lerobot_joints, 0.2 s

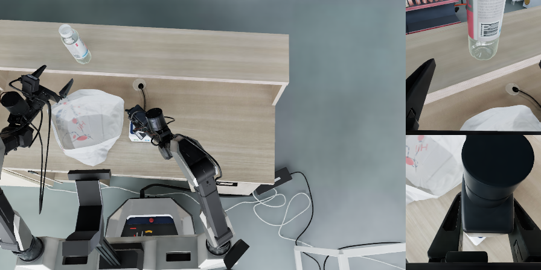R joints 32 112 -58 -33 6 -16, 420 -53 200, 58 59 -55, 71 -70 0, 36. L joints -10 104 -64 -47 -18 5, 531 198 349, 87 -48 -13, -49 -87 0, 105. Camera -12 -284 1489, 27 -1 -96, -3 -100 0
{"right_j1.pos": 32.5, "right_j2.pos": 111.7, "right_j3.pos": -57.6, "right_j4.pos": -32.8, "right_j5.pos": 6.3, "right_j6.pos": -16.2, "right_grip.pos": 34, "left_j1.pos": -10.2, "left_j2.pos": 104.4, "left_j3.pos": -63.5, "left_j4.pos": -47.4, "left_j5.pos": -18.2, "left_j6.pos": 5.3, "left_grip.pos": 99}

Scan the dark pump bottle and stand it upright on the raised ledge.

{"right_j1.pos": 32.4, "right_j2.pos": 109.9, "right_j3.pos": -59.1, "right_j4.pos": -30.6, "right_j5.pos": 5.9, "right_j6.pos": -16.2, "right_grip.pos": 0, "left_j1.pos": -10.2, "left_j2.pos": 104.4, "left_j3.pos": -63.5, "left_j4.pos": -47.4, "left_j5.pos": -18.2, "left_j6.pos": 5.3, "left_grip.pos": 100}
